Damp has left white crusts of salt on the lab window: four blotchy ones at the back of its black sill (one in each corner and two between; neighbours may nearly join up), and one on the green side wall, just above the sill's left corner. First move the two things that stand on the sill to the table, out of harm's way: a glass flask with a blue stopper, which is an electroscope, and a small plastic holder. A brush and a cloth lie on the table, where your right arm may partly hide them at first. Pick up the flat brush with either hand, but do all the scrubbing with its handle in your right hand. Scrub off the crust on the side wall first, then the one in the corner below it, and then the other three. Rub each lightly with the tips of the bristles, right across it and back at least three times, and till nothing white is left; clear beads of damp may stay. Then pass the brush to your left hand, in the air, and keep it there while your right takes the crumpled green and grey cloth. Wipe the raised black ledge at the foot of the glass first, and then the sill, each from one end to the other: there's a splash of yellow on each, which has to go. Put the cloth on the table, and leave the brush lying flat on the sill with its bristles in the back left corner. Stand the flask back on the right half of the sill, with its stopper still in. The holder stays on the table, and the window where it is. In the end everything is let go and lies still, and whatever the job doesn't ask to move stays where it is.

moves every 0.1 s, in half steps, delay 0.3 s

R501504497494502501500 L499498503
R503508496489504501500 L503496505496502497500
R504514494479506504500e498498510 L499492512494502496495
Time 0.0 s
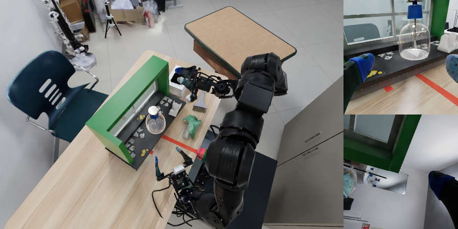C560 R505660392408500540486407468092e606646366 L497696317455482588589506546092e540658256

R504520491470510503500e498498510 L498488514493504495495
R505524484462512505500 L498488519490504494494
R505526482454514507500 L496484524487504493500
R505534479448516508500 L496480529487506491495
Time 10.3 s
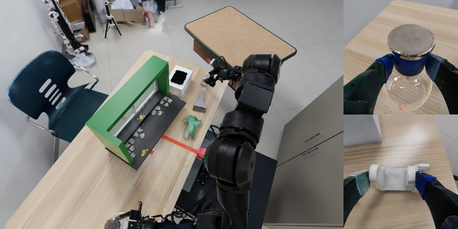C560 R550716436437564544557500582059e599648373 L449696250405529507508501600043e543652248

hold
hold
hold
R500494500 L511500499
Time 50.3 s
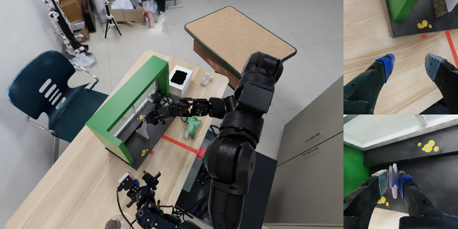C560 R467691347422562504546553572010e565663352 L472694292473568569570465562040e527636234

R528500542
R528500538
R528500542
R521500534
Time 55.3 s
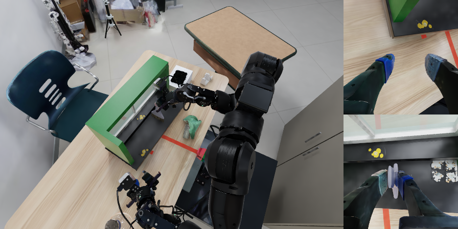C560 R484688375437574525554518583010e570663356 L472694292473568569570465562040e527636234

R537500556
R503500505
R472500456
R464500440
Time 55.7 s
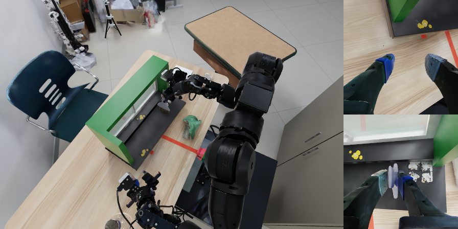C560 R490688384437573525554518582010e575662359 L472694292473568569570465562040e527636234

R463498444
R461500444
R461500444
R496498496
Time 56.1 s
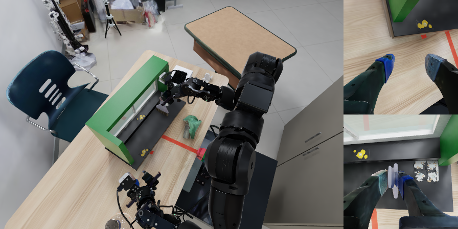C560 R487688378437573526554517582010e573662358 L472694292473568569570465562040e527636234

R527498545
R536500558
R533500548
R529500539
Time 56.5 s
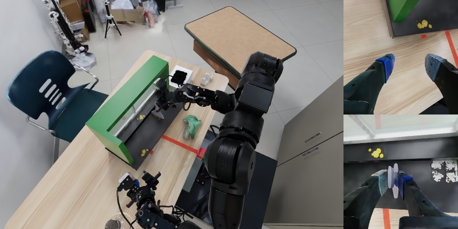C560 R483688373437574524553518583010e569663355 L472694292473568569570465562040e527636234

R527500540
R522500531
R516500523
R504484507513500494491
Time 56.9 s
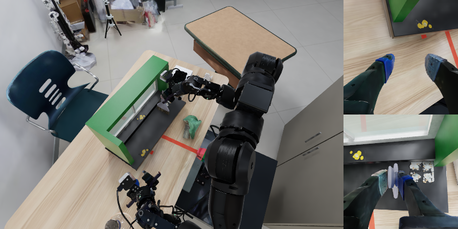C560 R489688384437573526554518582010e575662359 L472694292473568569570465562040e527636234

R494468492521500488491
R488472486513496494491
R489482496e487502493
R498494501e495502489
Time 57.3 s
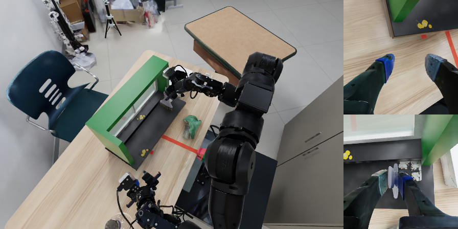C560 R492687385442576531555509583010e576662361 L472694292473568569570465562040e527636234

hold
hold
hold
hold
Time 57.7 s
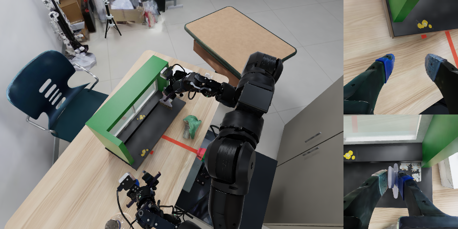C560 R491684385441575531554507584010e574662361 L472694292473568569570465562040e527636234

R495500494506500495491
R491504487513500491491
R483504475519498488491
R482506473522500485491
R480504474519498488491e466504472
R483504479517498489491e471504470
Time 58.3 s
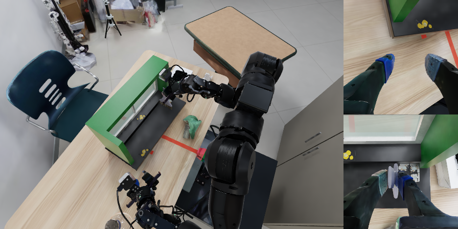C560 R490685384444574537554499584010e572662360 L472694292473568569570465562040e527636234

R492516488508500494491
R495524494
R516516523
R537510547
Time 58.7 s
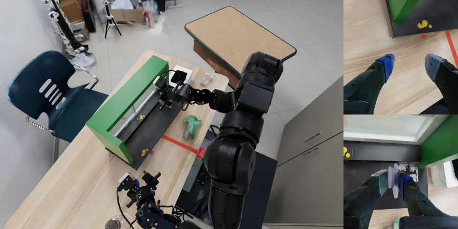C560 R487686379451573547554483583010e567663357 L472694292473568569570465562040e527636234

R530502543
R529502541
R533502548
R530502543
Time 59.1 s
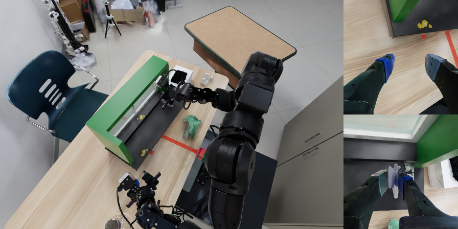C560 R491688386451573548554482582010e571662359 L472694292473568569570465562040e527636234

R496502491e490504485
R469502451e466508468
R473502455
R471500461
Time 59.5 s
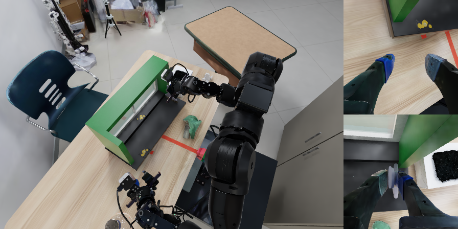C560 R495688392451573548554483582010e574662361 L472694292473568569570465562040e527636234

R465500452
R469500455
R505500511
R531500554
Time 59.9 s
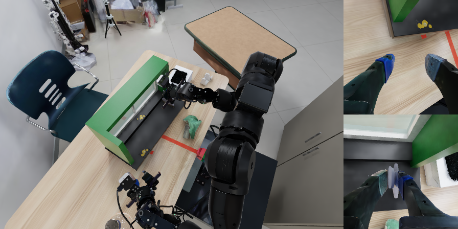C560 R490688383451573548554483582010e570663357 L472694292473568569570465562040e527636234

R529500546
R529502539
R535502548
R530502543
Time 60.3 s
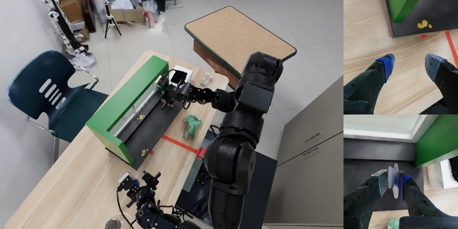C560 R491688385451573547554483582010e570663357 L472694292473568569570465562040e527636234

R496502491
R469500451
R470500457
R471500461
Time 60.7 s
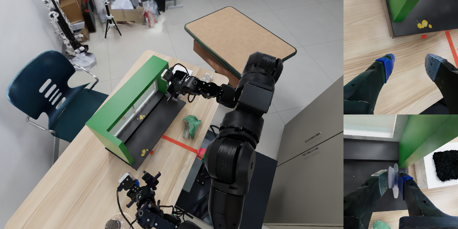C560 R495688391451573548554482582010e574662360 L472694292473568569570465562040e527636234

R465500452
R469500455
R504500509
R533500553
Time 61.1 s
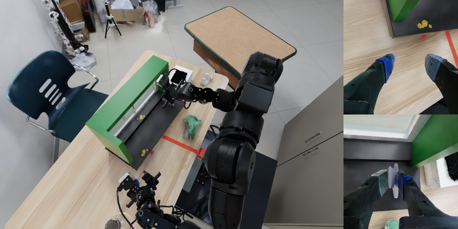C560 R490688383451573548554482582010e570663357 L472694292473568569570465562040e527636234

R528500544
R529502539
R533500548
R530502543
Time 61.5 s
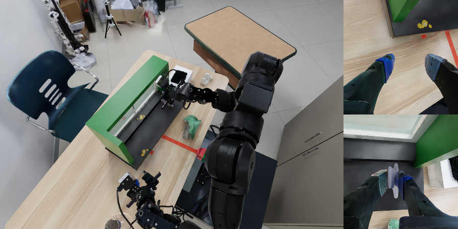C560 R491688385451573547554483582010e570663357 L472694292473568569570465562040e527636234

R496502491
R469502451
R472500456
R471500459
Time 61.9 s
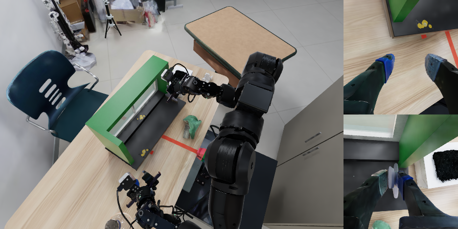C560 R495688392451573548554483582010e574662360 L472694292473568569570465562040e527636234

R465500452
R469500455
R505500511
R531500554
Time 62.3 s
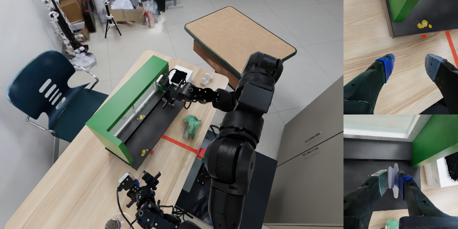C560 R490688383451573548554483582010e570663357 L472694292473568569570465562040e527636234

R529500546
R529502539
R535502548
R530502543
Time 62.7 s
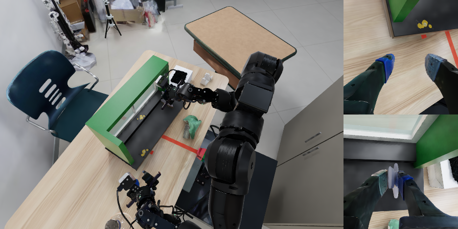C560 R491688386451573548554482582010e571662358 L472694292473568569570465562040e527636234

R496502491
R469502451
R469500455
R471500459
